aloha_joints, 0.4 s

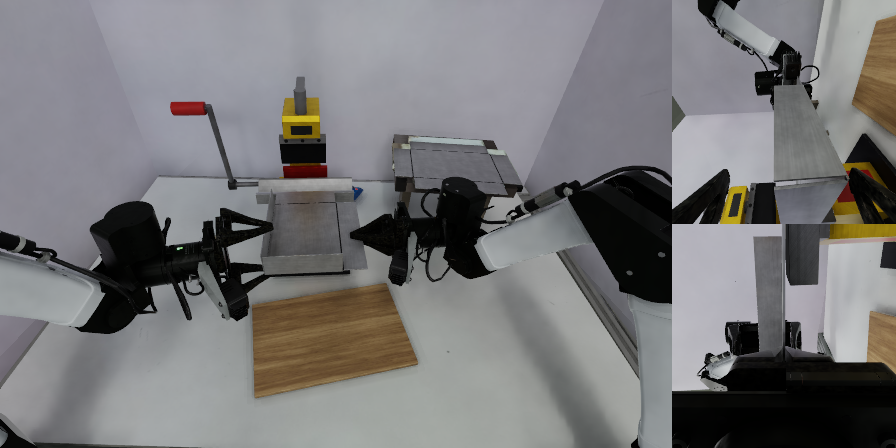R joints 28 122 65 54 -66 -91, 355 -32 173, -8 100 -2, -4 -2 -100, 2. L joints -27 89 30 57 46 92, 285 113 205, 28 -96 -5, -2 5 -100, 95. Camera -85 3 589, 75 0 -66, 1 -100 1
[-0.478, 1.561, 0.518, 0.998, 0.802, 1.604, 0.99, 0.495, 2.131, 1.138, 0.938, -1.146, -1.590, 0.02]

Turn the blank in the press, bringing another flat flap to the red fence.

[-0.477, 1.590, 0.516, 0.999, 0.768, 1.584, 0.99, 0.494, 2.128, 1.144, 0.962, -1.144, -1.586, 0.00]
